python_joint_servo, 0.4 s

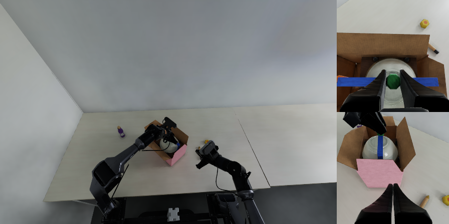R joints 1 47 -35 46 48 -62, 227 -183 256, 61 50 -61, 64 -77 1, 0. L joints -45 104 -93 -2 49 3, 351 -35 238, 38 -41 -83, -73 -69 1, 20. Camera -76 10 987, 64 -4 -77, -4 -100 2
right.servo_j([0.024, 0.817, -0.603, 0.804, 0.832, -1.085])
right.gripper.move(0.000)
left.servo_j([-0.782, 1.812, -1.619, -0.039, 0.860, 0.057])
left.gripper.move(0.020)

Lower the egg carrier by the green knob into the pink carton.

left.servo_j([-0.784, 1.777, -1.599, -0.040, 0.782, 0.048])
left.gripper.move(0.000)
